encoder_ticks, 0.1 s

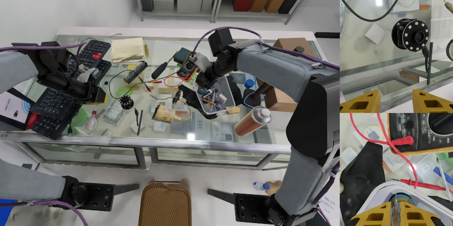R joints 22 125 98 -41 -12 -29, 456 -91 73, 27 33 -90, 80 -60 1, 4. L joints 9 100 71 -60 25 10, 323 291 105, 10 -40 -91, -5 -92 40, 28. Camera 67 4 585, 42 4 -91, 6 -100 -2
2297,3468,3163,1582,1908,1720,4,2148,3180,2861,1371,2328,2162,28

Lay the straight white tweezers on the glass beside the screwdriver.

2289,3407,3161,1540,1783,1806,0,2138,3174,2879,1321,2453,2185,27
